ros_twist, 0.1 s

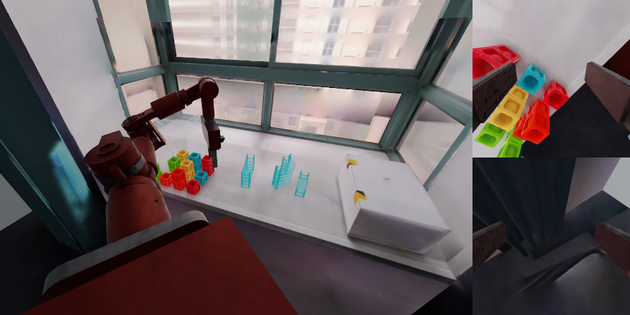R 613 -404 -99, 76 1 -65, 1 -100 0, 94. L 339 664 140, 1 -2 -100, -23 -97 1, 70. Base. Head 58 33. Camera 78 45 589, 43 71 -55, 86 -52 0

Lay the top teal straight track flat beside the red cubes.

right_twist: {linear: {x: 0.000, y: 0.000, z: 0.000}, angular: {x: 0.00, y: 0.00, z: 0.00}}
right_gripper: {position: 0.094}
left_twist: {linear: {x: 0.140, y: -0.021, z: -0.008}, angular: {x: -0.03, y: 0.02, z: 0.90}}
left_gripper: {position: 0.070}
cmd_vel: {linear: {x: 0.000, y: 0.000}, angular: {z: 0.00}}
head: {pan: 0.00, tilt: 0.00}
